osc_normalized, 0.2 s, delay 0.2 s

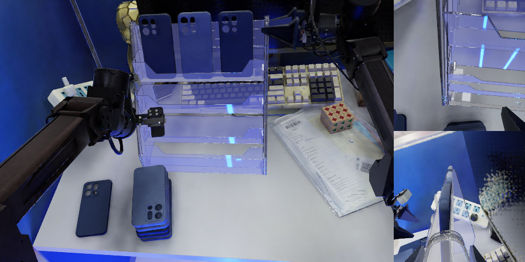R 579 -31 301, 7 100 5, 95 -5 -30, 41. L 411 263 176, 62 3 -79, 7 -100 2, 87. Camera -121 2 766, 65 15 -74, 9 -99 -12

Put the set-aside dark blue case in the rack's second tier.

[0.000, 0.000, 0.000, 0.000, 0.000, 0.000, 0.42, -0.087, 0.115, -0.117, -0.001, 0.115, 0.012, -1.00]
